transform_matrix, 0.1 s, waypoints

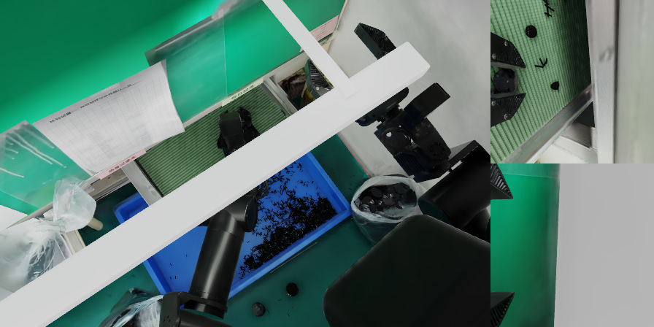R 438 -223 610, 99 6 14, 5 -100 5, 103. L 566 -114 197, 76 -40 -52, -39 -91 13, 31. Camera 172 120 1214, 25 -17 -95, -56 -83 0
right matrix: -0.138 0.049 0.989 0.438 0.042 -0.998 0.055 -0.223 0.990 0.049 0.136 0.610; gripper: 0.103
left matrix: 0.526 -0.390 0.756 0.566 -0.109 -0.912 -0.395 -0.114 0.843 0.126 -0.522 0.197; gripper: 0.031

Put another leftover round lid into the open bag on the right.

right matrix: -0.145 0.047 0.988 0.437 0.041 -0.998 0.053 -0.224 0.989 0.048 0.143 0.610
left matrix: 0.526 -0.392 0.755 0.566 -0.115 -0.912 -0.394 -0.113 0.843 0.120 -0.525 0.196; gripper: 0.025
